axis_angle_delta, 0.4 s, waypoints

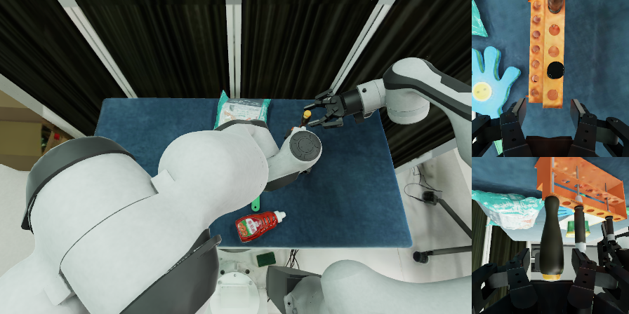R 574 -219 169, -16 87 -46, -98 -19 -1, 52. L 412 -151 90, 21 -7 -97, -33 -94 0, 53. Camera 118 6 872, 38 2 -93, 7 -100 0

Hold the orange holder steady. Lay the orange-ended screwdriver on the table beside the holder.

right position: -0.1 0.1 -0.6; rotation: -0.89 0.04 -0.44 1.8; gripper: 4.8
left position: 0.7 -0.8 -0.6; rotation: -0.75 -0.66 0.01 0.5; gripper: 1.4
